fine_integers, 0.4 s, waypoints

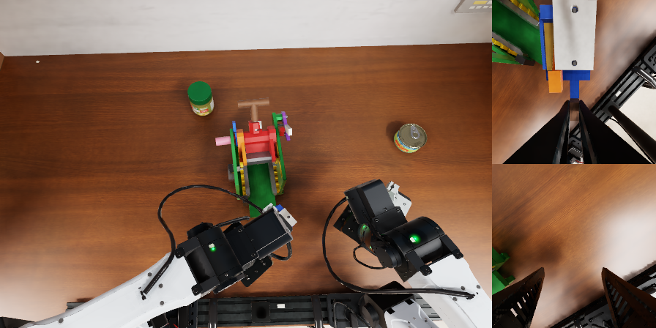R 174 -224 109, 29 -15 -95, -60 -80 -5, 79. L 129 23 137, 15 -21 -97, -78 -63 2, 12. Camera 67 31 785, 36 0 -93, -2 -100 -1
17361,-22420,10896,28849,-9780,5036,7911,12886,2288,13656,26999,-12910,3468,1205

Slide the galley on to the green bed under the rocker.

17645,-22282,10968,28906,-9763,5155,8024,15121,971,15620,29321,-7280,4528,0
